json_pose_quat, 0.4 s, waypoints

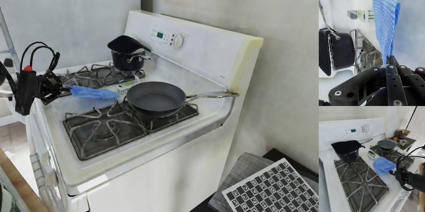R 365 218 60, 92 -10 -39, -38 4 -92, 1. Camera 67 -472 415, 66 53 -53, 65 -76 3
{"arm": {"position": [0.365, 0.218, 0.060], "rotation": [0.369, -0.558, 0.617, -0.414], "gripper": 0.001}}

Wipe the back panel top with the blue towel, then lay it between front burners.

{"arm": {"position": [0.366, 0.226, 0.055], "rotation": [0.385, -0.559, 0.616, -0.401], "gripper": 0.000}}
